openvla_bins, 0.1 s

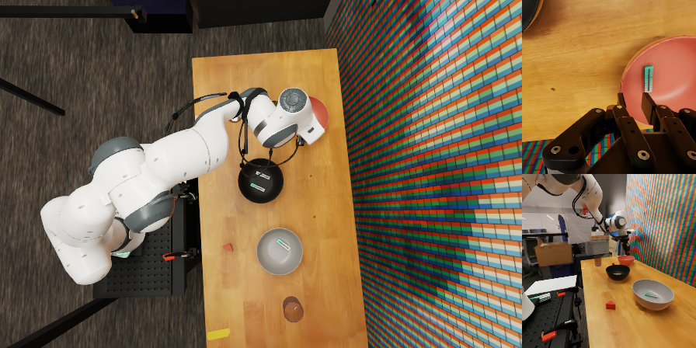R 150 -152 1149, 19 11 97, 8 -99 10, 27. Camera 1246, 1 -11 -99

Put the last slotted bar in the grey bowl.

129 123 130 128 128 126 78
